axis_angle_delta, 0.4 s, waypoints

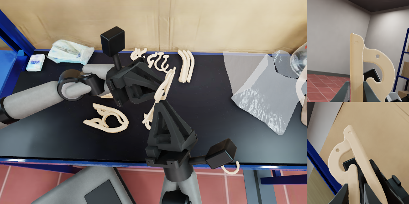R 442 23 237, 23 79 56, 74 23 -63, 14. L 460 51 249, 36 -81 46, -93 -28 24, 11. Camera 365 -80 550, 21 36 -91, 83 -56 -3

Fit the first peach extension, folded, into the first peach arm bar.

right position: -0.2 -0.5 -0.5; rotation: 0.13 -0.62 -0.77 0.2; gripper: 1.3
left position: 0.0 0.1 -0.3; rotation: 0.36 0.93 0.01 0.7; gripper: 0.0
